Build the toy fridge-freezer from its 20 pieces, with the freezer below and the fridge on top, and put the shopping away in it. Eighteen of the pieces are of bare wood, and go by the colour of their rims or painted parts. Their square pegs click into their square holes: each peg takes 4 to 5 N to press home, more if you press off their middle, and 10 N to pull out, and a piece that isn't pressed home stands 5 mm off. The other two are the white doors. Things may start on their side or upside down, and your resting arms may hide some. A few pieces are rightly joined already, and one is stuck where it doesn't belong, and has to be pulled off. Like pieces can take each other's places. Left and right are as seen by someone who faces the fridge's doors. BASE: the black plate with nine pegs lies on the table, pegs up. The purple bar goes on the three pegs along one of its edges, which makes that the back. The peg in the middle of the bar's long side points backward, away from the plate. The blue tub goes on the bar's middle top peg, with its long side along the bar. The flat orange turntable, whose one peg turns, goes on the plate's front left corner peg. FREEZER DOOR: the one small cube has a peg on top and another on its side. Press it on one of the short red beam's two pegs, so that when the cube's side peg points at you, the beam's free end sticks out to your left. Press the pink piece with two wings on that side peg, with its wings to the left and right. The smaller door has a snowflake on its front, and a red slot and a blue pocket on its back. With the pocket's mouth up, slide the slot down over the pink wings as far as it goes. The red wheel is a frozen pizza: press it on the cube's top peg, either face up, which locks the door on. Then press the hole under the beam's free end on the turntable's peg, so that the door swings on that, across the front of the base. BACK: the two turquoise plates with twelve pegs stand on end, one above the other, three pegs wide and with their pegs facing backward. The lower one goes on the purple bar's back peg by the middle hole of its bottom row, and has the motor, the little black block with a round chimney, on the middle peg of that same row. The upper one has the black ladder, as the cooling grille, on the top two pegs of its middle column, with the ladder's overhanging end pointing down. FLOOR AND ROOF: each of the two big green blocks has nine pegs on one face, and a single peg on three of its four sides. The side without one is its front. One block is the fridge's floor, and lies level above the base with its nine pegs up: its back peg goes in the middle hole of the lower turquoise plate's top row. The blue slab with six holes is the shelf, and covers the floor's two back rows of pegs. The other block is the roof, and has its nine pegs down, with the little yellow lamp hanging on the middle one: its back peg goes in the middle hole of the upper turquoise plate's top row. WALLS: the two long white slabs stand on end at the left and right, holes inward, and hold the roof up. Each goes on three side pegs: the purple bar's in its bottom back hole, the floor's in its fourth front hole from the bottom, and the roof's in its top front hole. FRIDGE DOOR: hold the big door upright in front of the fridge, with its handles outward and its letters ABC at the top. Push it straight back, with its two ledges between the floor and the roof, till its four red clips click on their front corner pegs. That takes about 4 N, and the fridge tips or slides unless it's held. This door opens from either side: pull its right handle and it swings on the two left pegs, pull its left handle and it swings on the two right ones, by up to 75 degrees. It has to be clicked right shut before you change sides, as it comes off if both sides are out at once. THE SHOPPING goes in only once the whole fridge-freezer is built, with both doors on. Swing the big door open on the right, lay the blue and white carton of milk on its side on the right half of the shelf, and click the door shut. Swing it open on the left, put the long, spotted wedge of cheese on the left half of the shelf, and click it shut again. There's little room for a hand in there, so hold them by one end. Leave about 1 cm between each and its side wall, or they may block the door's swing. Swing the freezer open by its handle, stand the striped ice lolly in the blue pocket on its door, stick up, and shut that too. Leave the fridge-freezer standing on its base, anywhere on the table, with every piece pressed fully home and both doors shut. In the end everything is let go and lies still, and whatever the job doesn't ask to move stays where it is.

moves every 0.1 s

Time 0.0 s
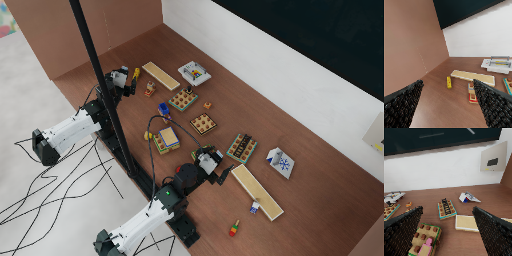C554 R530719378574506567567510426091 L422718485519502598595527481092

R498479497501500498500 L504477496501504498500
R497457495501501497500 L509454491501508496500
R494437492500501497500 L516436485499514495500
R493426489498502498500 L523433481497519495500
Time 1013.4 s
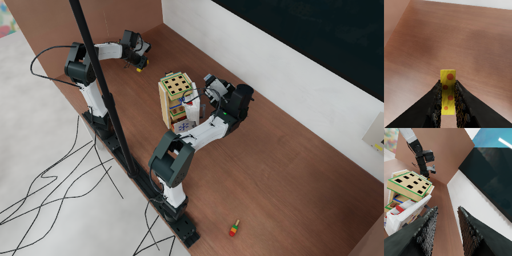C554 R519681439458508590569439538036 L438734523528578556583510445022

R500497516506497497500 L523476475506520502490
R497502519503498500500 L522477477506519502490
R495505523501499501500 L523474477507519502490
R495507523 L523471479508518501490
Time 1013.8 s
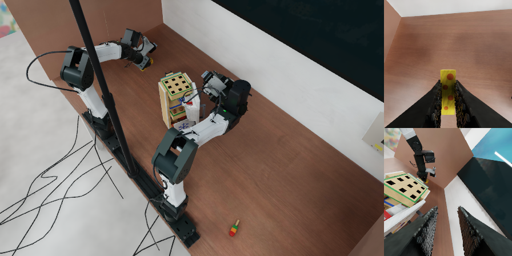C554 R517678443454504589564432536036 L445728517536576554571515432022

R500509518498501503500 L525466478509520500490
R504509513498502503500 L527464476510521500490
R505510511498503503500 L524468481509518500490
R505510510498503503500 L525465480510519499490
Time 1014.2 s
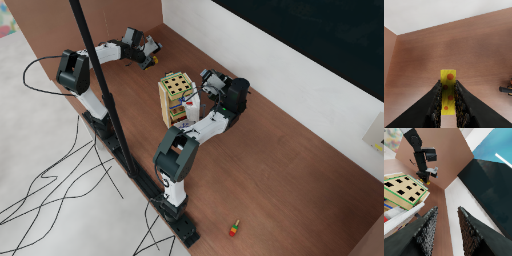C554 R516677444453503588564432536036 L451721511544573552558521422022

R505511510497503503500 L526464477509521500490
R504512510497503503500 L522469480508518500490
R504512510497503503500 L524465479510519499490
R505512510497503503500 L525465476510521500490
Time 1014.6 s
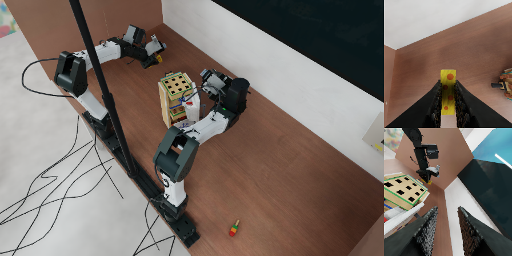C554 R516677444453503588564432536036 L458715505551571548544527414022

R504512510497503503500 L521470479508518499490
R504512510497503503500 L523467478510519499490
R504512510497503503500 L525467474510521500490
R504512510497503503500 L521471477508518499490
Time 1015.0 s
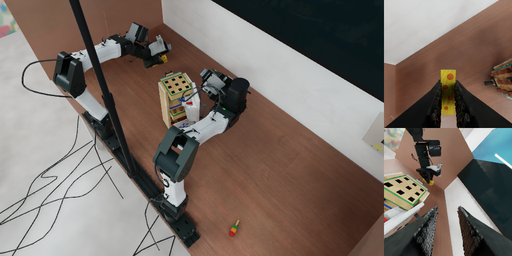C554 R516677444453503588564432536036 L465709500558569543527533410022

R505512510497503503500 L522469477509519499490
R504510508497503503500 L525471474509521500490
R503506505498502502500 L531468470510525500490
R502503503 L532468469510526500490
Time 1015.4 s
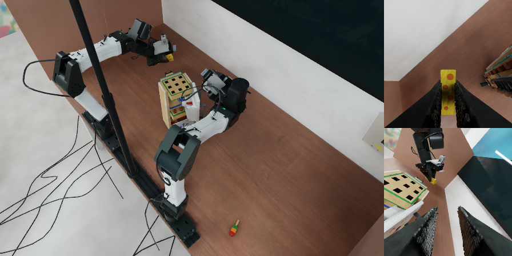C554 R517679446454504589565434536036 L471702494564567538512540409022

R501503502 L531471469510526501490
R501503502 L531474468510526501490
R501503502 L531475468510526501490
R501503502 L530475468510527501490
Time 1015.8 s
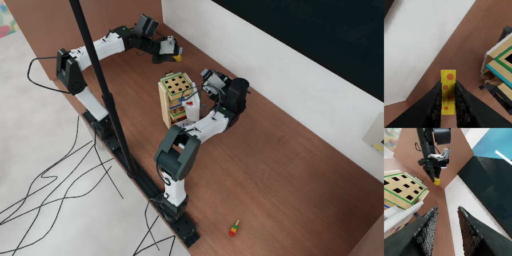C554 R517679446455504589565434536036 L482693485571566526486549414022

R501503502 L530475468510527501490
R501503502 L530476468510527501490
R501503502 L530476467510527501490
R501502502 L529477467510527501490
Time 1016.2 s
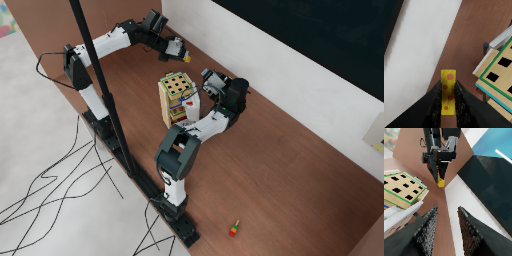C554 R517680446455504589566434536036 L491688478574566515466555423022

L529478467510527500490
L529479467510527500490
L519485475507520499490
L517487477507518499490
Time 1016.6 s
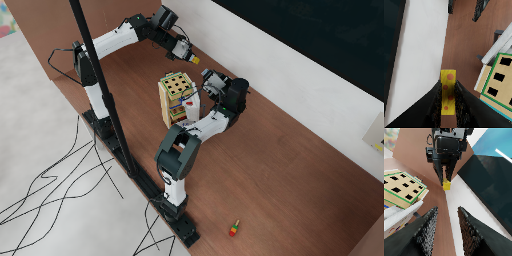C554 R517680446455504589566435536036 L500682470574567503448560440022

L515489477506517500490
L517488476506518500490
L512491481504514499490
R499499499 L509495484503512499490
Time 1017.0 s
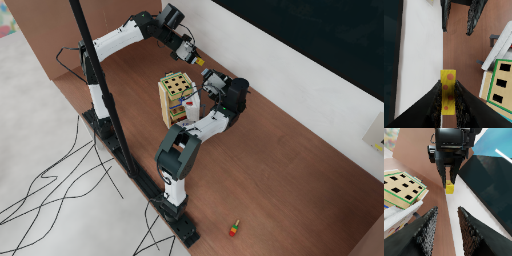C554 R517680447455504589566435536036 L505680466573568497440563450022

R499498499 L508498484503511499490
R499497498501500499500 L508499483502511500490
R499496498 L507500484502510500490
R499496498 L507499485501510499490
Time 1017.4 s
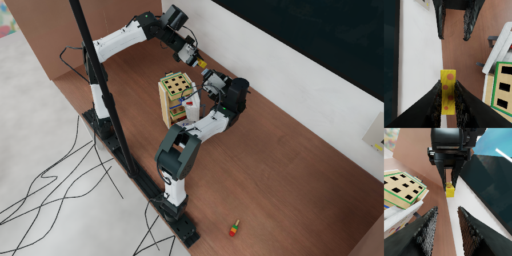C554 R517680447455504589567435537036 L507681464573568494436564457022

R498495498 L506499486501509499490
R498494497 L507499485501509499490
R498494497 L505498487501508500490
R498494497 L503497488500507499490
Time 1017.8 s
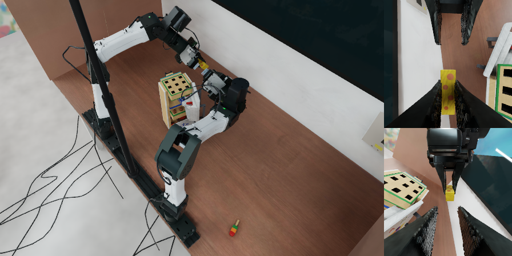C554 R517680447455504589567435537036 L510682462572569492434564462022

R498494497 L501496491500505499490
R498494497 L500496491499505499490
R498494497 L500496491499504499490
R498494497 L500497491499504499490
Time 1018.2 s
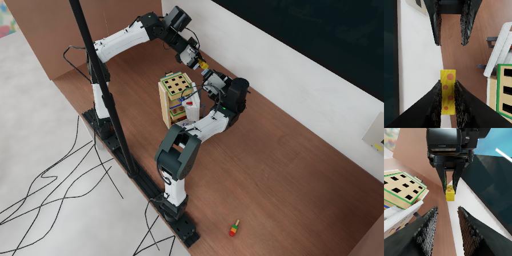C554 R517680446455504589566435537036 L510681462572569491433565463022

R499495498 L500497491499504499490
R499496498 L500497491498504499490
L500497491498504499490
L500497491498503499490
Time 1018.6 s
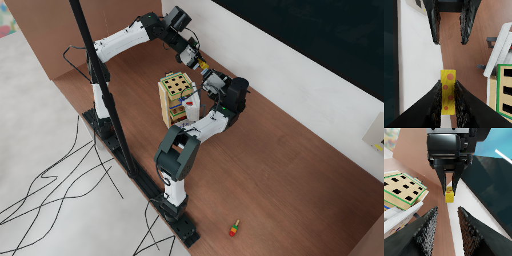C554 R517679446455504589566434536036 L510681462572569491433565463022

L500497492499503499490
L500498492499503499490
L500498492499503499490
L500498492499503500490
L500498492499503500490
L500497492499503499490
L500497492499503499490
L500498492499503499490
L500498492499503499490
L500498492499503500490
L500498492499503500490
L500497493499503499490
L500497493499503499490
L500498493499503499490
L500498493499503499490
L499498492499503500490
L499498493499503500490
L500497493499503499490
L500497493499503499490
L500498493499503499490
L500498493499503499490
L499498493499503500490
L499498493499503500490
L500497493499503499490
L500497493499503499490
L500497493499503499490
L500497493499503499490
L500497493499503499490
L500497493499503499490
L500497493499503499490
L500498493499503499490
L499498494
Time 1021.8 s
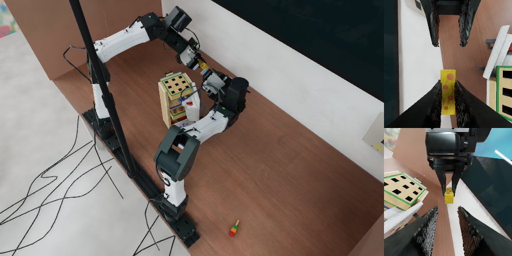C554 R516679446455504589566434536036 L510681461572569489433565464022

L499498496
L499498497
L499498497
L499498498
L499499498
L499499498
L499499498
L499499498
L499499498
L499499498
L499499498
L499499498
L499499498
L499499498
L499499499
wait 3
R500501503
R499501506501500500500
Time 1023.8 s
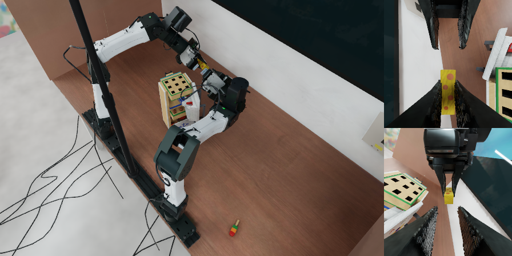C554 R516678446455504589566434536036 L510681460572568488433565465022

R499501509
R499502512
R501504514
R501504515
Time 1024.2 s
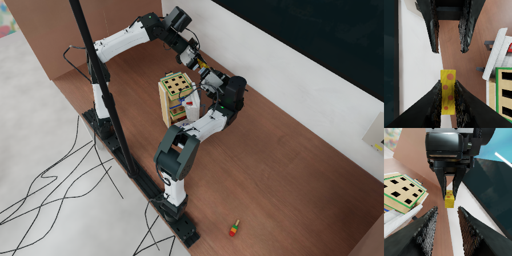C554 R514678447454503589564433536036 L510681460572568488433565465022

R502503516500501502500
R502503516
R502503516
R502504516499502502500
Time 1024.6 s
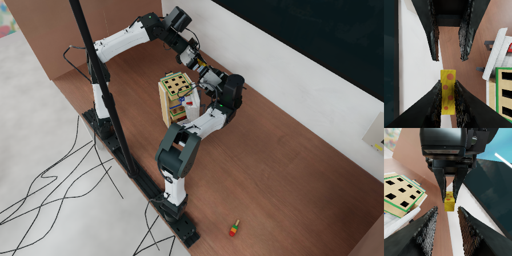C554 R513678450454503588564432536036 L510681460572568488433565465022

R502503515
R503502512
R505503510
R506503509
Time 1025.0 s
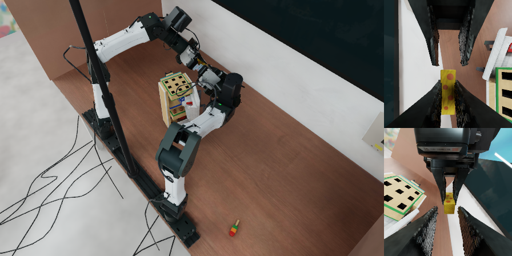C554 R513678451454503589565432535036 L510681460572568488433565465022

R505503508
R505503508
R505503508
R505503508
R505503508
R505503508
R503503506
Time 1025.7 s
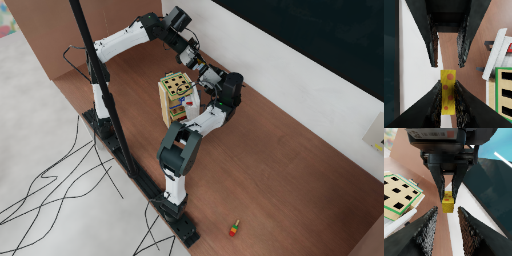C554 R514679453455503589565433535036 L510681460572568488433565465022

R502501503
R501499502
hold
hold
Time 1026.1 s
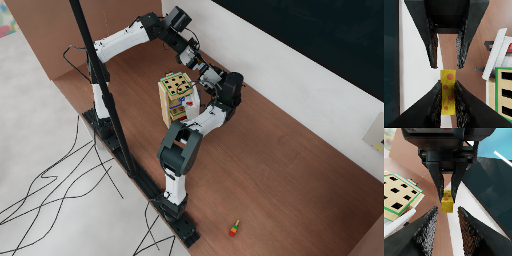C554 R514679453455503589566433535036 L510681460572568488433565465022

hold
hold
hold
R498499503
R497499505500500499500
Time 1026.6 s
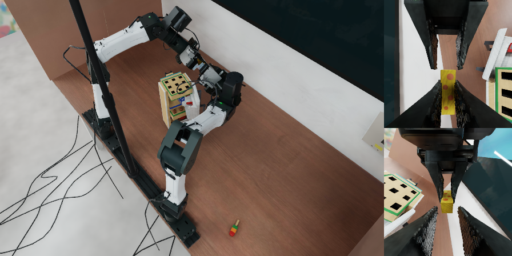C554 R514679454455502589566433535036 L510681460572568488433565465022

R497499506
R498500506
R498502506
R498503505
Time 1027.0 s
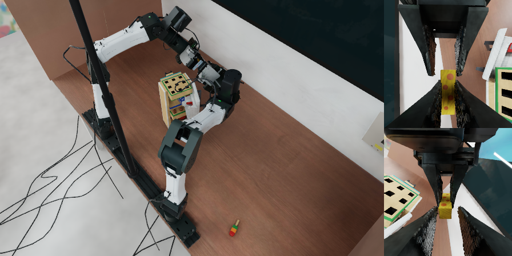C554 R512678456455502589565433535036 L510681460572568488433565465022

R499503504
R500503502
R501503501
R501504500
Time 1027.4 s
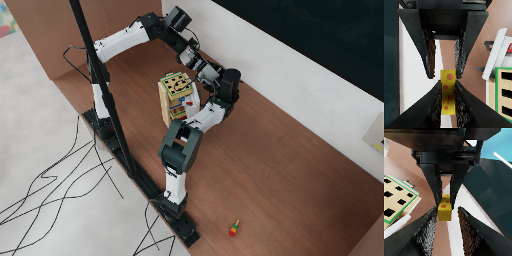C554 R512678457455502589565432534036 L510681460572568488433565465022

R500504500
R500503500
R500504500
R500504500
R500503500
R500503500
R500503500
R500504500
R500504500
R500503500
R500503500
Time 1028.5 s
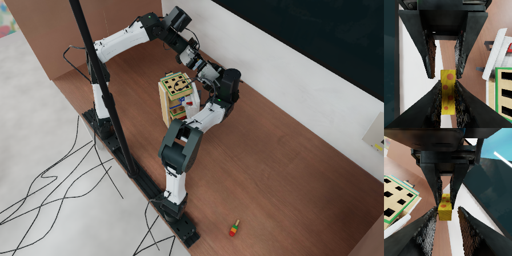C554 R512678457455502589566433535036 L510681460572568488433565465022

R500503500
hold
R501501499500500499463
R503501498500500499463
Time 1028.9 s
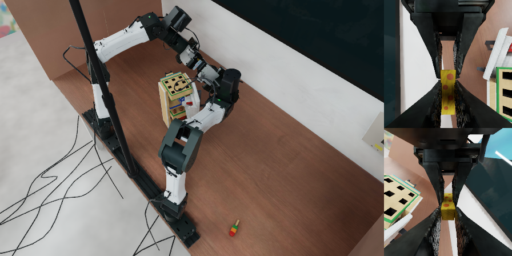C554 R512679457454503589565433536021 L510681460573568488433566465022

R504499499501500499479
R503499499501500499479
R501499499501500499479
hold
R502499499
R502499499
R502499499
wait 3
L499501501499500501522
L499500502500499501522
L500499503500499500517
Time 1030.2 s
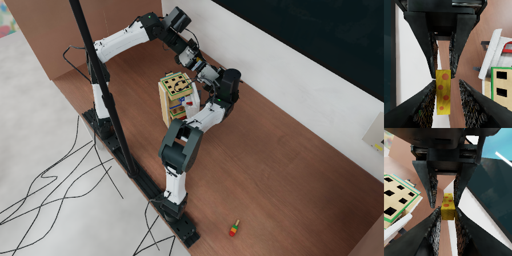C554 R512679457454503589565432535021 L509682459571570487431563464042

L504496504
L504496504
L504496504
L504496504
L503496504
L503496503
L504496503
L503496503
L503496503
L504496503
L504496503
L504496503
L503496503
L504496503
L503496503
L503496503
L503496503
L503496502
L503496503
L503497502
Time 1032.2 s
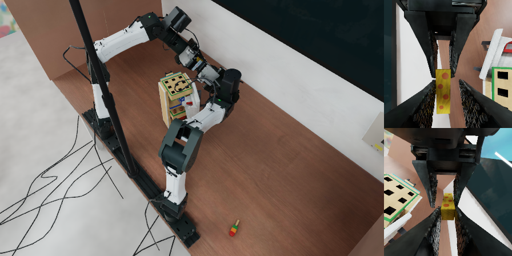C554 R512679457455503589565432535021 L509682459571569487432563464042

L503497502
L502497502
L502497502
L502497502
R499501485499500502490 L495488501501500498500
R499502471498500503490 L487479499501500497500
R493505459496500505490 L484476499501499497500
R483504454496499506490 L483474499501499497500
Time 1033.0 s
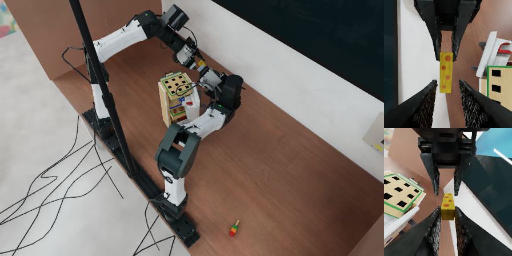C554 R514679451457503590567434534021 L507680459571570487431563463042

R477506453495498508490 L484475499501499497500
R481508467495498507490 L489482500501500497500
R482513469494499509490 L488490501499497499500
R481519467492499511490 L485496500496494501500
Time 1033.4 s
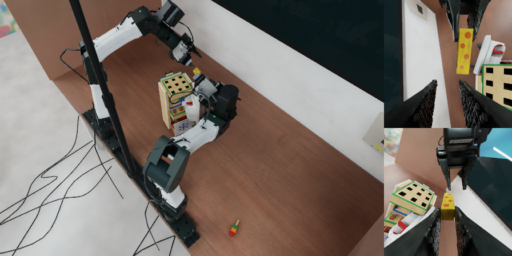C554 R509680438457503590571440536021 L503675458572569488433564463042

R479522460491500513490 L481499499494492503500
R482514469493499509490 L484502500494492503500
R481517471493499511490 L486507501492490504500
R480524470492500513490 L486512502490487505500
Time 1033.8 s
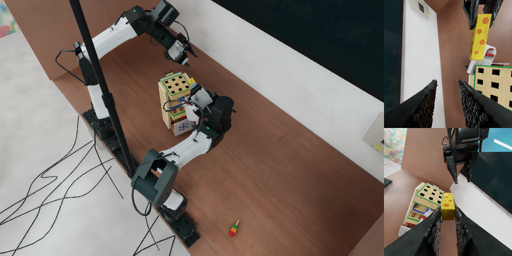C554 R504683427458505591577449538021 L499674457571569488434561456042

R478531465490500515490 L484513503489485505500
R483522475492500511490 L488508504492487504500
R482525479492499512490 L488506504492487503500
R480533480491500515490 L487509504491485504500
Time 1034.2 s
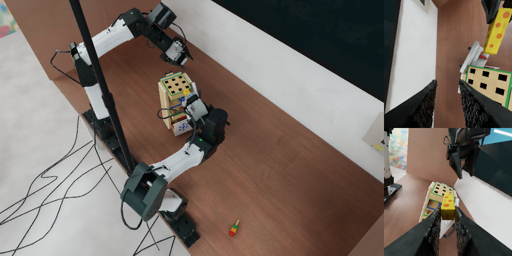C554 R499690419459506591583461540021 L495677456570571489437554444042

R479539479489500517490 L485511503490484504500
R480540484489501517490 L485510504490483504493
R481543489489502517490 L484510503489482505493
R484543493489502517490 L485510504490483505500
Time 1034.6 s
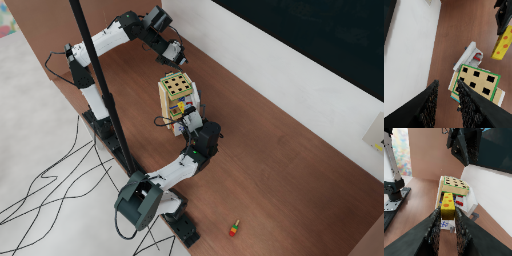C554 R494701414458508591588478542021 L491679455568572492443545431036

R487545501489503516490 L485511503489483505490
R489545509489503515490 L484513503489483506490
R491548513488503516490 L484513503489483506495
R492543516489504513490 L481514502488481506491
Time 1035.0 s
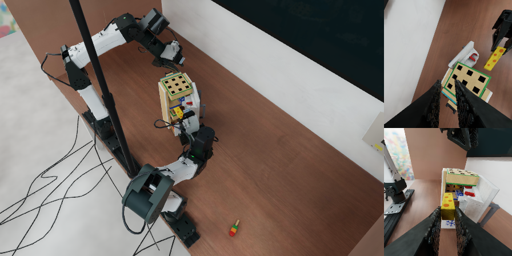C554 R490712418458509590590491543021 L487681454567574493452536420024

R491537519491504510490 L478516502486479507491
R493523512494503506490 L476517502485477507488
R497519505494503505490 L477516502485477507491
R498513499495503503490 L483513503488482506500
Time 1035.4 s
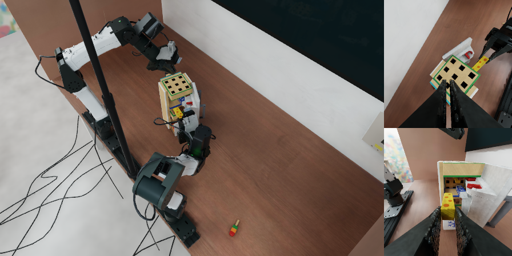C554 R489716422459510591591498541021 L481684453564577494464523410009

R496511498496501502490 L485512503489484506492
R495511497497501501490 L486513503490485505493
R495511497497500501490 L486513502491485505500
R495511497497500501490 L487511502493487505500
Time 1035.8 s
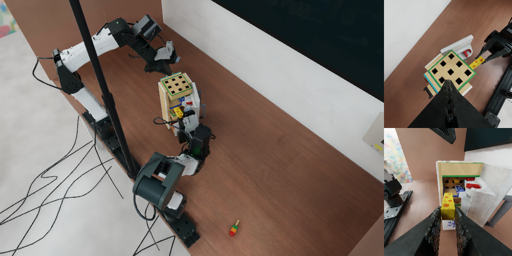C554 R489716422460510591591498540021 L477687452562578494476512404000

R495509497 L488510503493487505500
R496508498 L488511503492487505500
R496506499498500500490 L488511504491486505500
R496505499 L488510504492487505500
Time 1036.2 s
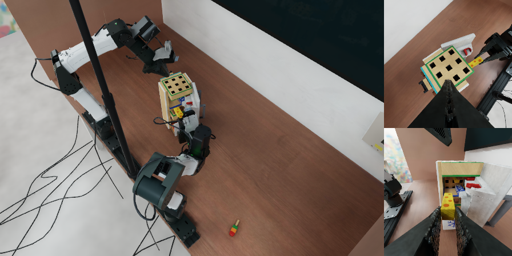C554 R489717422460510591592498540021 L475688452560580495486504401000

R497504499 L491509503494490504500
R496504499 L493507503497493503500
R496503499 L495507503498495503500
R497503499 L495506503499496503500
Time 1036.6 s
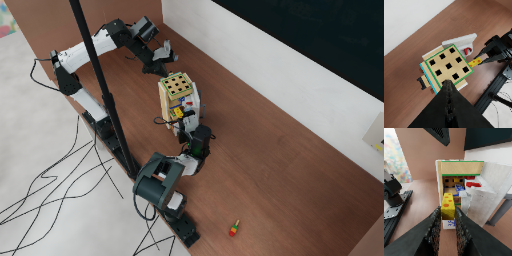C554 R490717422460511591592499540021 L474689452559580495490500400000

R496503499 L495506503499496503500
R496503499 L495506504500497503500
R496503499 L496506504500497502500
R496503499 L496506504500497502500
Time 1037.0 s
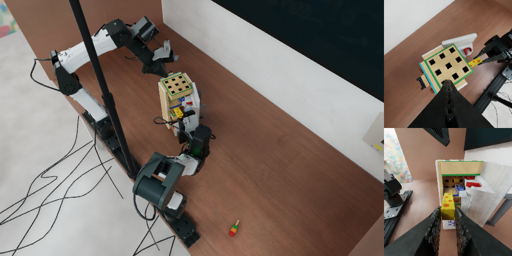C554 R489717422460511591592499540021 L474689452559580494491500400000

R496503499 L496506504500497502500
R497502499 L496505504500497502500
R498502499 L496505504500497502500
R499502499 L497504503500498502500
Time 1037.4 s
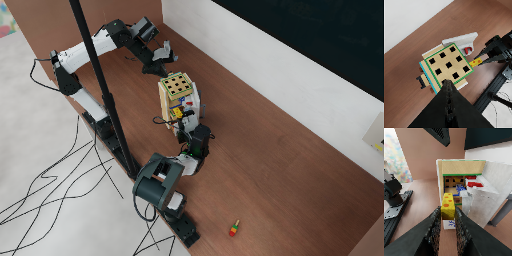C554 R489717422460511591592499540021 L473689452559581495492500400000

R499502499 L497504503
R499502499 L497504503
R499502499 L497504503
R499502499 L497504503
R499502499 L497504502
R499502499 L498504502
R499502499 L498504501
R499502499 L498503501
R499502499 L498503501
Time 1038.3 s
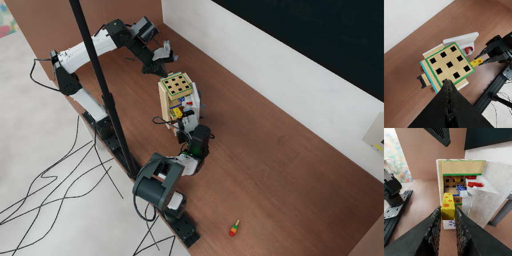C554 R489717422460511591592499540021 L473689452559581495492500400000

R499502499 L498503501
R499502499 L498503501
L498503501
L498503501
L499502501
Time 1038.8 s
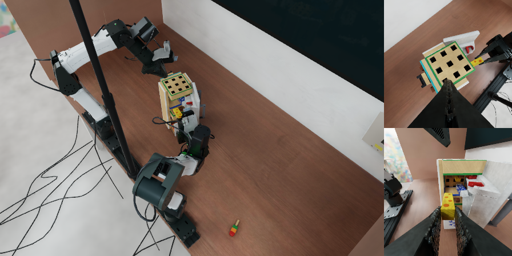C554 R489717422460512591591499540021 L473690452558581495492500400000

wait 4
L506505500500500501500
L512509499499500503500
L513510498499500503500
L514512498
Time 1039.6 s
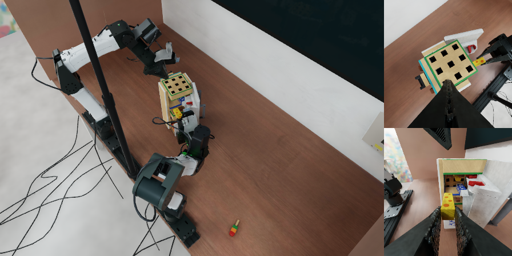C554 R489718422460512591592499540021 L474692453556583496494499400000

L513510498
L511512498
L509511497
L509510497
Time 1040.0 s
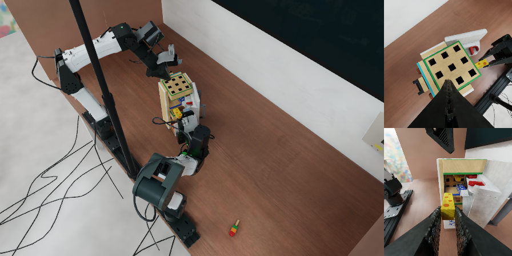C554 R489718422460512591592499540021 L476694453556583496495499400000

L510510497
L510509497
L508509497
L506509496500502499500
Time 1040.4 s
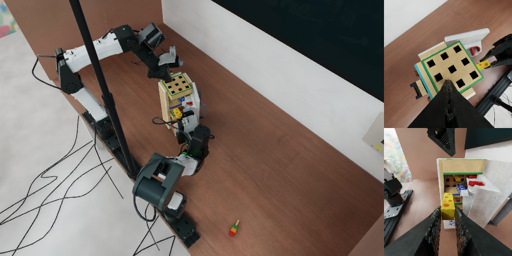C554 R489718422460512591592499540021 L477696453556583496495499400000

L505507496
L504504495
L503500495
L503500495
L503500496
L503500496
L503500495
L504500495
L503500496
L503500496
L503500495
L503500495
L503500495
L503500495
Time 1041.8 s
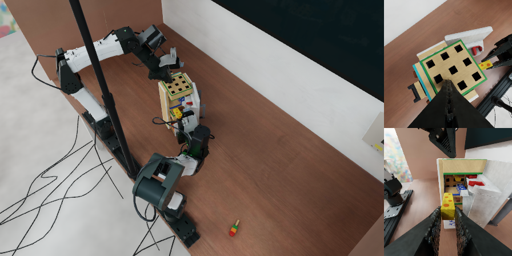C554 R489718422460512591592499540021 L478698453556583496495499400000

L503500496
L503500496
L502500497
L502500497
L502500498
L502500498
L501500498
L501500498
L501500498
hold
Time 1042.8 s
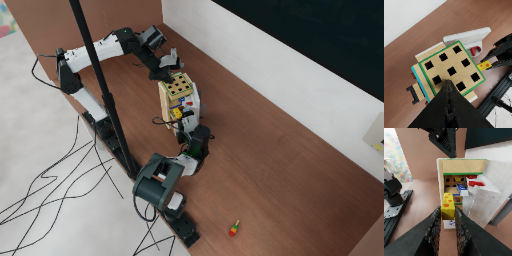C554 R489718422460512591592499540021 L478698452557582496494499400000

hold
L499507500500500503500
L496513501499500506500
L495517501499499507500
L494520502499499508500
L493523502499499510500
L492526502498499511500
L492528502498498512500
L492530503498498512500
L491533503498498514500
L491533503498498514500
L491532503498498513500
L491532503498498513500
L491531503498498513500
L491530503498498513500
L491530503498498513500
L491530503498498513500
L491531503498498513500
L491531503498498513500
R500499503 L491531503498498513500
R499498505501501500490 L491530503498498513500
R499498508501502500490 L491530503498498513500
